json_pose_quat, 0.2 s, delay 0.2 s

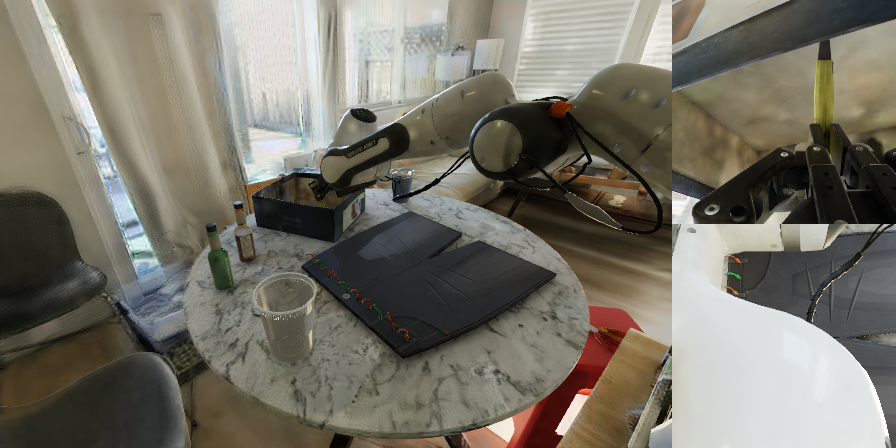R 931 -34 117, 60 1 -80, -3 100 -2, 11. Camera 112 516 515, 72 -53 -45, -61 -79 -3
{"arm": {"position": [0.931, -0.034, 0.117], "rotation": [0.314, -0.017, 0.949, -0.003], "gripper": 0.011}}

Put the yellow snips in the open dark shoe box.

{"arm": {"position": [0.937, -0.035, 0.094], "rotation": [0.320, -0.024, 0.947, -0.007], "gripper": 0.000}}
